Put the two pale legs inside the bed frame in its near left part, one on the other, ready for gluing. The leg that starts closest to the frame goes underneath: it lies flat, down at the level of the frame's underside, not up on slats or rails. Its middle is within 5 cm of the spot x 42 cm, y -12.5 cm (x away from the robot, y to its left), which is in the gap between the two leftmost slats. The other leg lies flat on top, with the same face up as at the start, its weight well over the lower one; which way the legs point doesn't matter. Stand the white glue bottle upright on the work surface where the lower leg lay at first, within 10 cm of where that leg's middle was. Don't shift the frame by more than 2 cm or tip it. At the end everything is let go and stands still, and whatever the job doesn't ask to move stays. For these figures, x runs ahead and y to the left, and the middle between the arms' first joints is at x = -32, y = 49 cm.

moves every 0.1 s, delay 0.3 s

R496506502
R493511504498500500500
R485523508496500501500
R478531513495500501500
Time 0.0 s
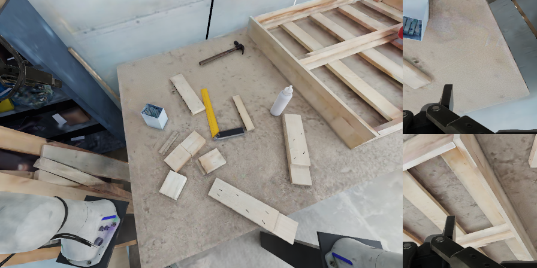C562 R645573297508587548401502513088e611533150 L380576333506588548401500512089e376532182

R476532515495501502500
R472534516495501502500
R471535517494501503500
R470536517493501503500
R470538517492501503500
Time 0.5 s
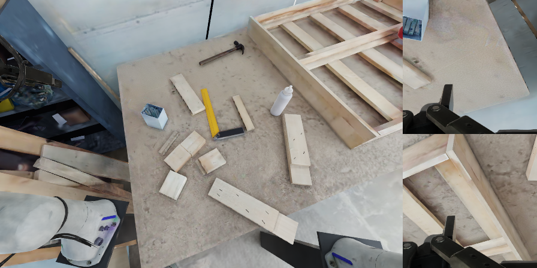C562 R640584300508590543401504512088e612529154 L380576333506588548401500512089e376532182

R469539517492502503500
R470539518492502503500
R469539518492502504500
R470539517491501504500
R470538517491501504500
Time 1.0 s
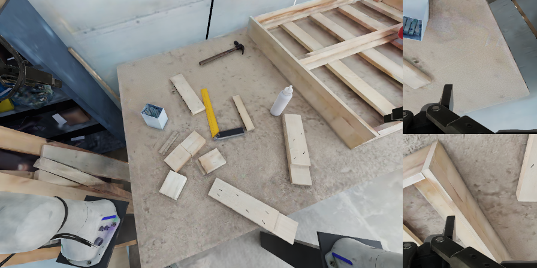C562 R630598304507594534401503512088e614520165 L380576333506588548401500512089e376532182

R470537518491502504500
R470537520491502503500
R470537520491502503500
R470539520491502503500
R470540520491502504500
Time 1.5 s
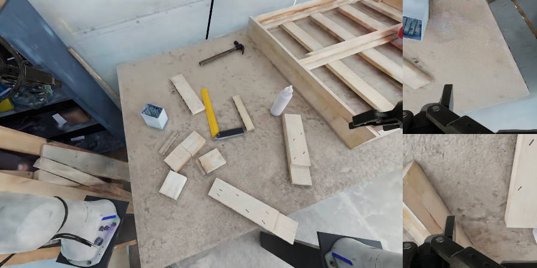C562 R621613308505597523401502511088e616511181 L380576333506588548401500512089e376532182

R471540520491502504500
R472541519491502504500
R472542519491502503500
R473542518492502503500
R474543517493502503500
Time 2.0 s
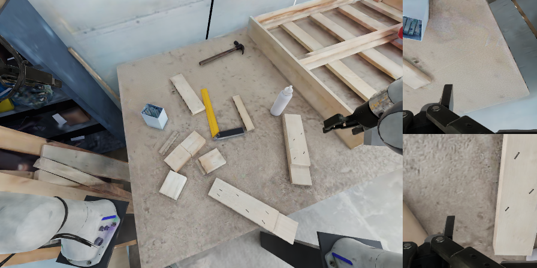C562 R612630313503599510401502511088e616506204 L380576333506588548401500512089e376532182

R476544516494502503500
R479542514494502502500
R483531512496502502500
R487526510498502501500
R491521509
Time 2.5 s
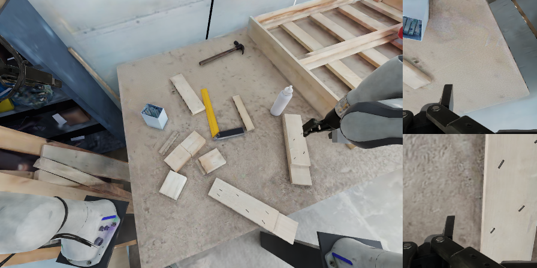C562 R604647316500600501401500511088e616506224 L380576333506588548401500512089e376532182

R493519507
R494516505
R495514505
R496511505
R496510505
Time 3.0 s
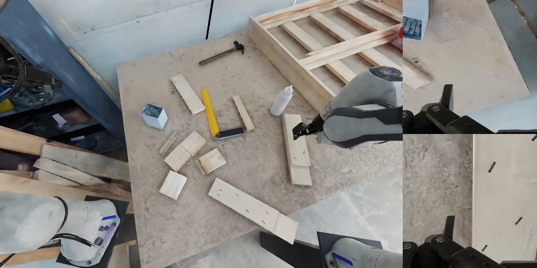C562 R602655318499600500401499512088e617509235 L380576333506588548401500512089e376532182

R496509505
R496509505
R497508505
R497506505
R498503504
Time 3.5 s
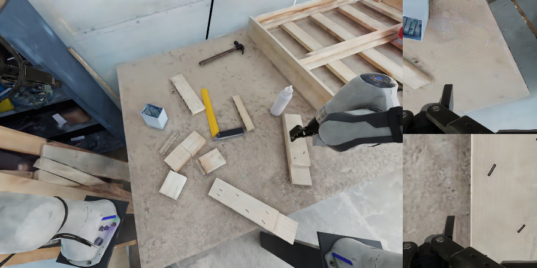C562 R602659318499600500401499512088e617510239 L380576333506588548401500512089e376532182

R498501504
R498499504
R498498504
R498498504
R498499503
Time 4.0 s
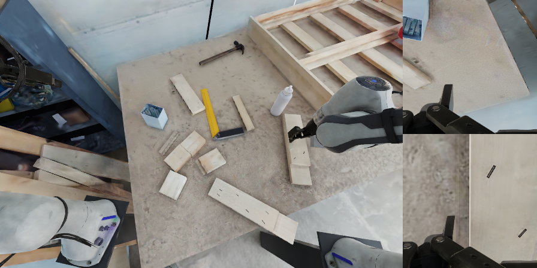C562 R601661318499600499401499512088e617511241 L380576333506588548401500512089e376532182

hold
hold
hold
hold
hold
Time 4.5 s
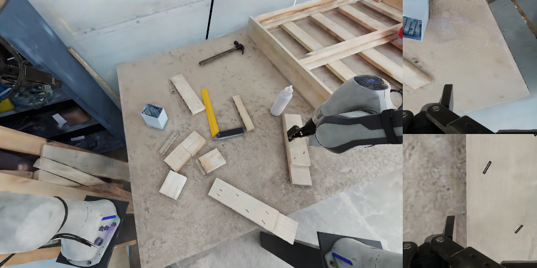C562 R600660319500600500401500513088e617511241 L380576333506588548401500512089e376532182

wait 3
R499500502
R497500504
R495500505
R495503504
R497507502
R498507501
R499509500
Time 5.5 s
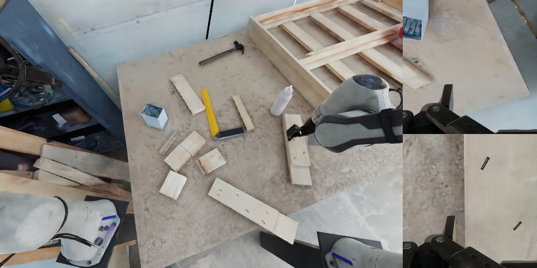C562 R600661320500600501401500513088e617511242 L380576333506588548401500512089e376532182

R500509500
R499507500
R499508500
R499508500
R499507500
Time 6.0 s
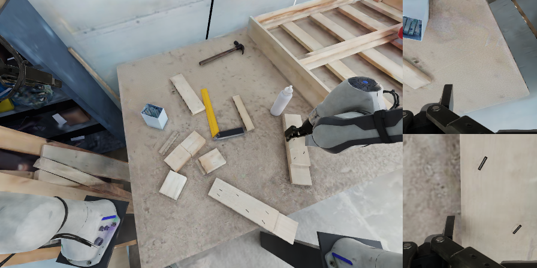C562 R600664320500600500401500513088e617513245 L380576333506588548401500512089e376532182

R500508500
R500508501
R500507501
R499508500
R499508499
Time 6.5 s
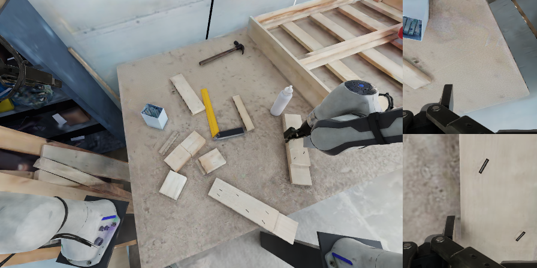C562 R600666320500600500401500513088e617514247 L380576333506588548401500512089e376532182

R499507498
R499508499
R500508499
R500507500
R500505499
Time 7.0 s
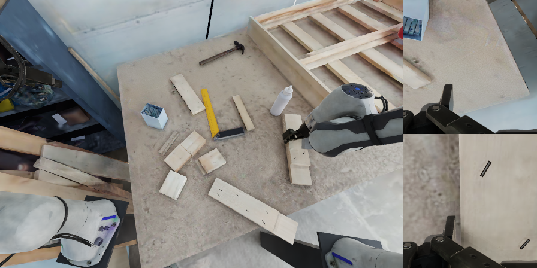C562 R600669320500600500401500513088e617515250 L380576333506588548401500512089e376532182

R499503499
R499500499
R499497498
R500496499500500500460
R500496499500500500460
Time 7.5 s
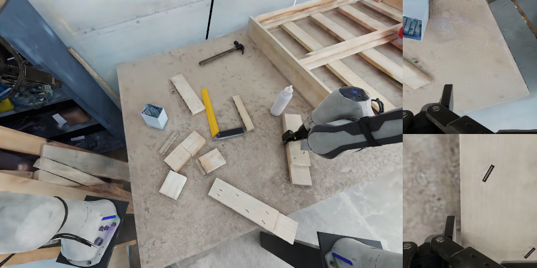C562 R600671320500600500401500513088e616516252 L380576333506588548401500512089e376532182

R500496498500500500460
R500497498500500500460
R500497498500500500460
R500497498500500500460
R500497498
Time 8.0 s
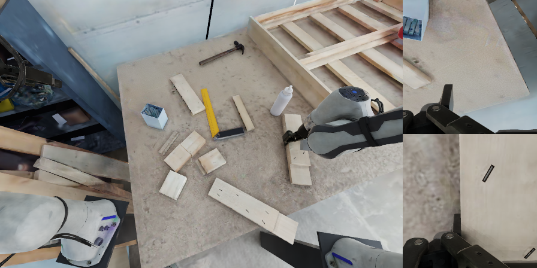C562 R600671320500600500401500513077e616516252 L380576333506588548401500512089e376532182

R500497498
R500497498
R500497498
R500497498
R500497498
R500497498
R500497498
R500497498
R500497499
R500497500
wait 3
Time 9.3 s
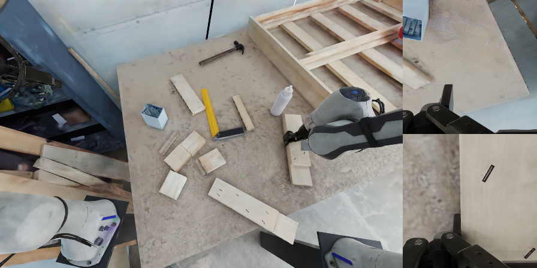C562 R600671319500600500401500513077e616516251 L380576333506588548401500512089e376532182

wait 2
R499482500
R499462500
R501441502
R504426504
R512421509
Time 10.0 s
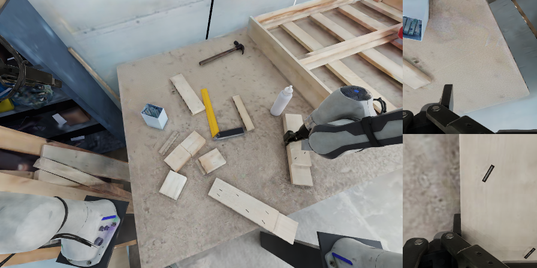C562 R599666319500600499401500514077e616513244 L380576333506588548401500512089e376532182

R518422513
R527430522
R533438531501497500490
R537454537500495501490
R538467541500494501490
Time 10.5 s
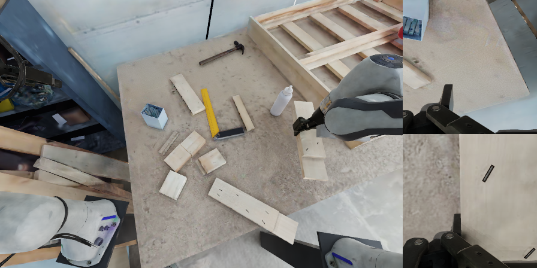C562 R601641320500600500401501514077e616507228 L380576333506588548401500512089e376532182

R537476541500494501490
R538484542499494501490
R539489544499493501490
R540493547499493501490
R543498549499492500490
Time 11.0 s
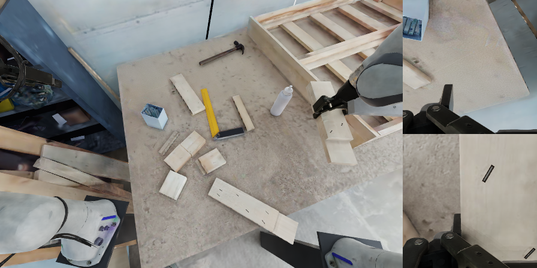C562 R613625330500600501400500508077e618506223 L380576333506588548401500512089e376532182

R544500550499492500490
R545502550499492500490
R546504550498492499490
R547506550498492499490
R548507549498491499490
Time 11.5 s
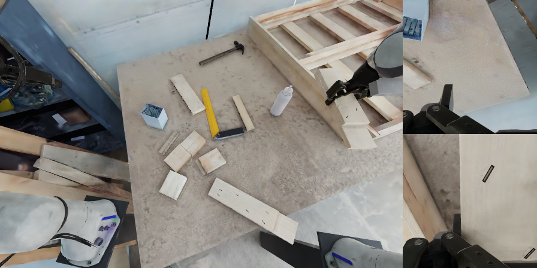C562 R626620343499600501400499499077e621508232 L380576333506588548401500512089e376532182

R549509549499491498490
R550510549499491498490
R550510548499491498490
R551511548499491498490
R552511548499491498490
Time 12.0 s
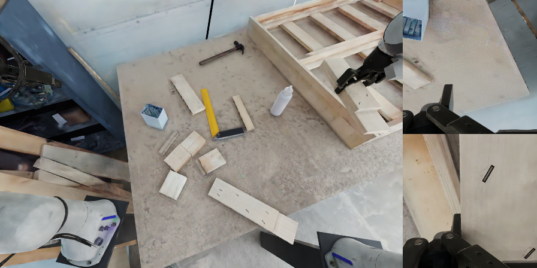C562 R637619355498600501400498491077e624512242 L380576333506588548401500512089e376532182

R552512547498492498490
R553514547498492498490
R553516548498492498490
R553519547499492498490
R553524546499492497490
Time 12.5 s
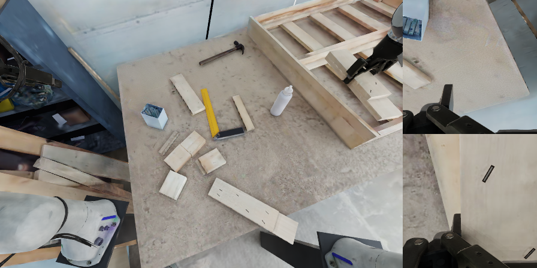C562 R649619367498600501402498482077e629518254 L380576333506588548401500512089e376532182

R553528545499492497490
R552530544498492497490
R550538541498493497490
R548544538499493497490
R546549535499494497490
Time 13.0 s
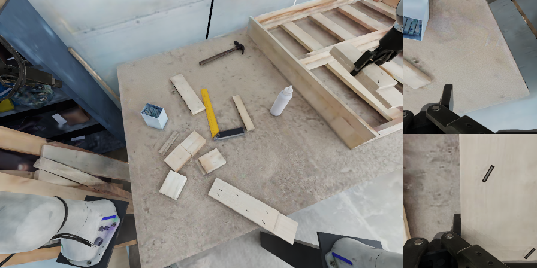C562 R663622381497600501404498472077e635530267 L380576333506588548401500512089e376532182

R539556527499495497490
R534560521498496497490
R529562517498497497490
R524563513499498496490
R522564511500498496490
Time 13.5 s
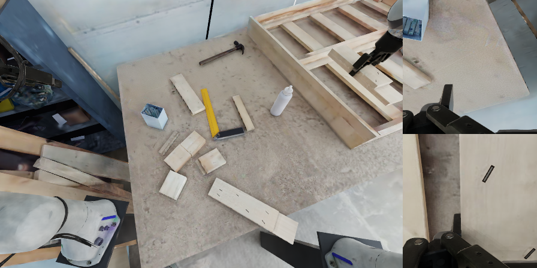C562 R671633390497600501405497468077e640542276 L380576333506588548401500512089e376532182

R521564509500498496490
R520550506500498496490
R520547506500498496490
R520543505501498496490
R520542505501498496490
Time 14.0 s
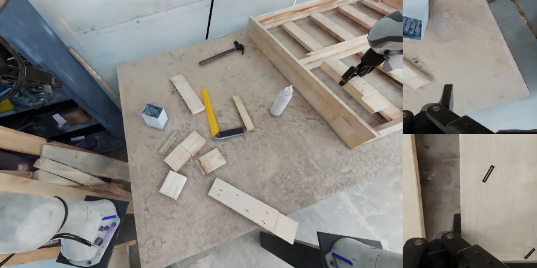C562 R672651392496600499405496468077e642551281 L380576333506588548401500512089e376532182

R519541504501498496490
R519539503500498496490
R519535503500498496490
R519532503500498496490
R519528503500498496490
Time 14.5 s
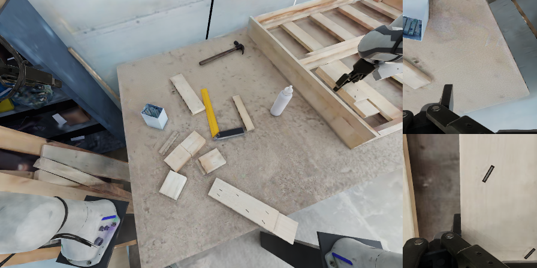C562 R672660392496600500405496468077e642556283 L380576333506588548401500512089e376532182

R519527503500498496490
R519528503500498496490
R519529503501498496490
R519529503501498496490
R519526502500498496490
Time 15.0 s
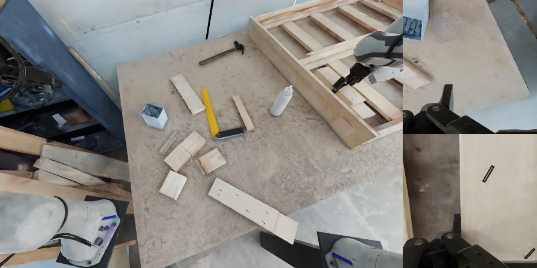C562 R672663392496600499405496468077e643558284 L380576333506588548401500512089e376532182

R518524501500498496490
R518521502500498496490
R518520502500498496490
R518520502500498496490
R518520502500498496490
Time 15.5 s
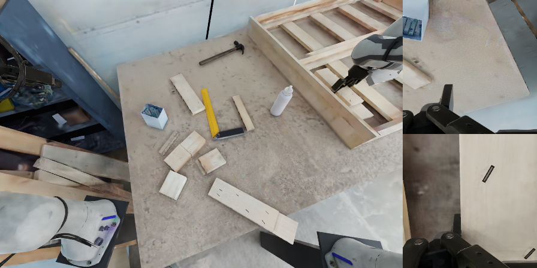C562 R672665392496600500405496468077e643559284 L380576333506588548401500512089e376532182

R516520501500498497490
R511516501
R506509501
R502502501
hold
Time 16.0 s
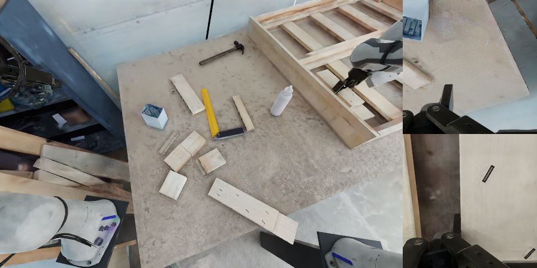C562 R677670393499600500406499467077e644562285 L380576333506588548401500512089e376532182

R498498498
R498498498
R498498498
R498498498
R498498498
R498499498
R498499498
R498499498
R498499498
R498499498
R498499498
R498499498
R498499498
R498499498
R499499499
hold
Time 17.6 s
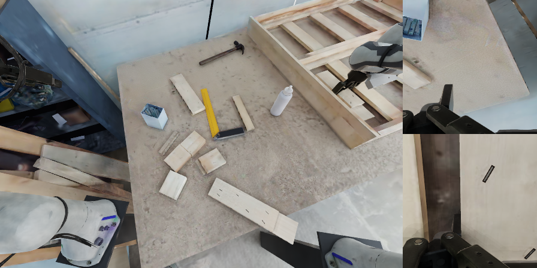C562 R677670393500600500406500466077e644564285 L380576333506588548401500512089e376532182

hold
hold
R500499499500500500514
R500499499500500500511
R500500500500500500511
R500500500500500500508
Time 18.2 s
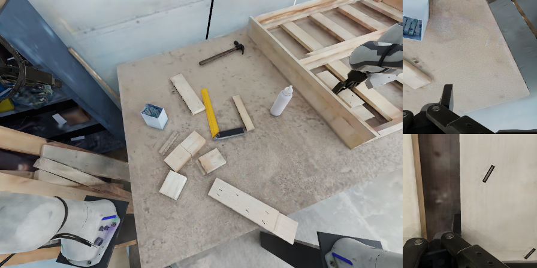C562 R677670393499600500406499466077e644563285 L380576333506588548401500512089e376532182

R499504499
R499507498
R499507498
R500505500
R501503502
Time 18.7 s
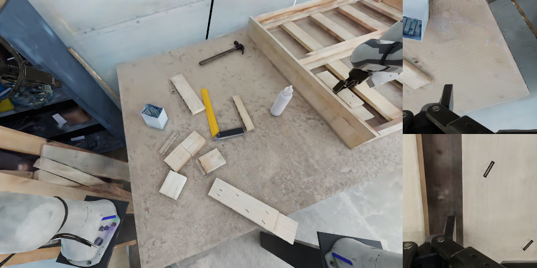C562 R677669393500600500406499466088e644563285 L380576333506588548401500512089e376532182

R501502503
R501502503
R501495503
R501488503
R501470503
R501452503
R500432501
R499418499
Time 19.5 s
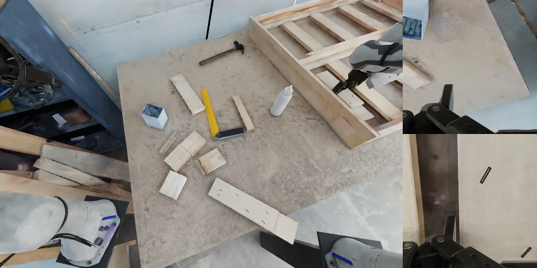C562 R677667393500600500406500466088e644560284 L380576333506588548401500512089e376532182

R494413493499499500500
R490414488499497500500
R476427475499495499500
R465439463498494499500
R459461454497494499500
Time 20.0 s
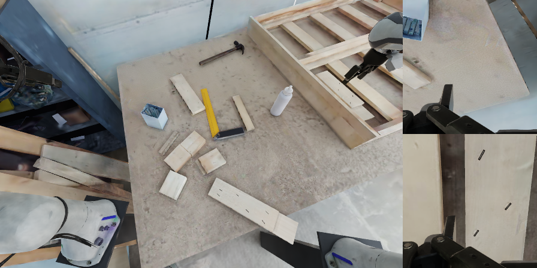C562 R677641393500600500406500465088e642550280 L380576333506588548401500512089e376532182

R458476449497494499500
R461487449498495499500
R472494460499496498500
R473497462500496498500
R473499463500496498500
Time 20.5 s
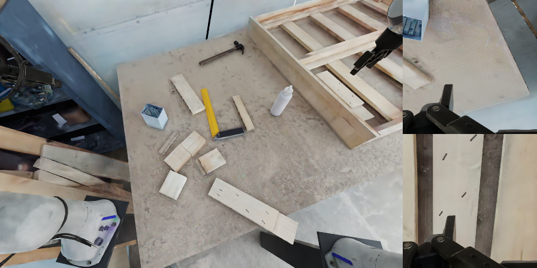C562 R663625383500600498409499459088e636533270 L380576333506588548401500512089e376532182

R469499461500496498500
R475498467501497498500
R473496466501497498500
R472496464501497498500
R469496462501497498500
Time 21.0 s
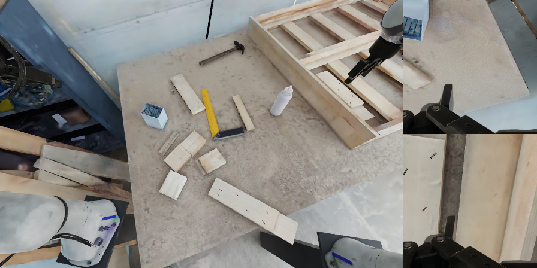C562 R652626371500600496412499453088e631523261 L380576333506588548401500512089e376532182

R475496468501498498500
R475496467501498497500
R474496466502498497500
R470496464502498497500
R475496469502499498500
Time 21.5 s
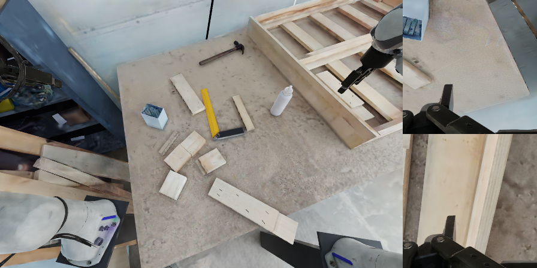C562 R640626359501600495415498448088e627516251 L380576333506588548401500512089e376532182

R474495468502499498500
R474495467502499498500
R470496465501498498500
R475496471
R473495470502499498500
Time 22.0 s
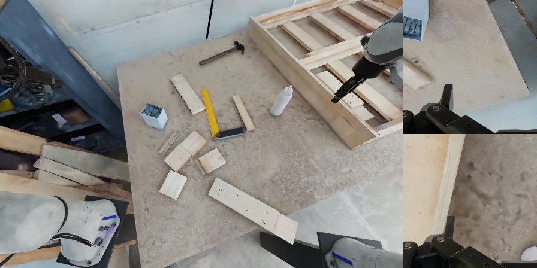C562 R631627349502600495418499443088e623512243 L380576333506588548401500512089e376532182

R473495470502499498500
R469495466502499498500
R474495472503500498500
R473495471503500498500
R472495469503499499500
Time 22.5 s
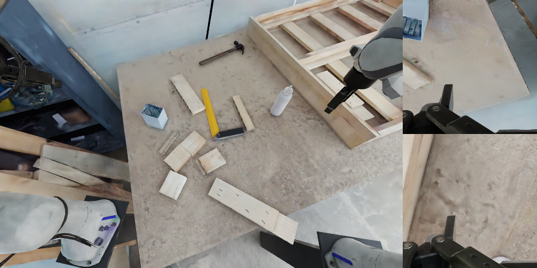C562 R619627336504600493422498437088e620508234 L380576333506588548401500512089e376532182

R469495466502499499500
R474494472
R472494471503500500500
R469494471503499500500
R465495467503499501500
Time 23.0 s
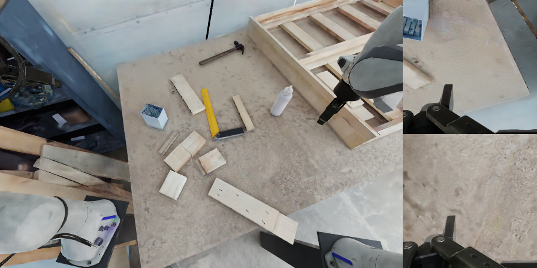C562 R609628326506600493426500433088e617507226 L380576333506588548401500512089e376532182

R469495472
R469494471503500501500
R469494470502500501500
R465495468502500501500
R470495473
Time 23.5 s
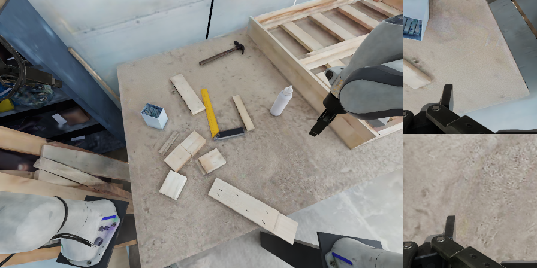C562 R598628315508599493430501428088e615505217 L380576333506588548401500512089e376532182

R469494471502501502500
R468494469502500502500
R465494466502499502500
R471493471
R470493470502500501500
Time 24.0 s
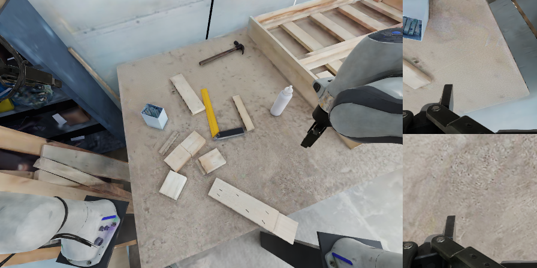C562 R587629304509599493434500425088e613505210 L380576333506588548401500512089e376532182

R469493469502500501500
R465494465501500501500
R471493470
R471493469501501501500
R470494468501501501500
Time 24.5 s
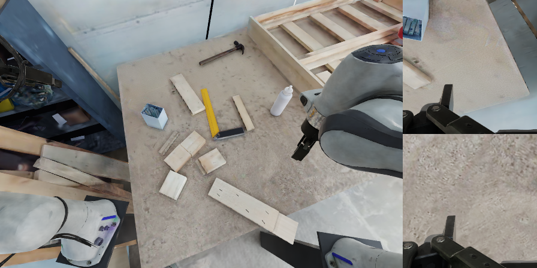C562 R576630294510599493439501421088e613506203 L380576333506588548401500512089e376532182

R466494465500500501500
R472494470
R471495469501500501500
R470496469501500501500
R466497465500500501500
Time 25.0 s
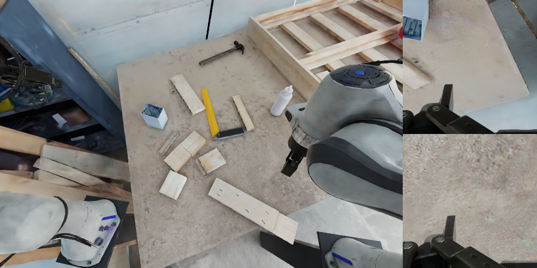C562 R565630283511599493443501418088e613506199 L380576333506588548401500512089e376532182

R471497470
R471499470500501502500
R470501470500501502500
R467503467500501502500
R471503472
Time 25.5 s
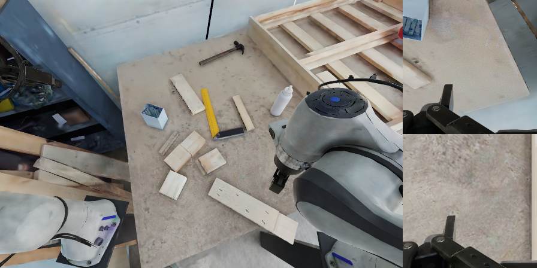C562 R555632272512599493447501415088e613507197 L380576333506588548401500512089e376532182

R469508473500501502500
R467514474500501502500
R463520472500501502500
R468518476499501503500
R472527481498501503500
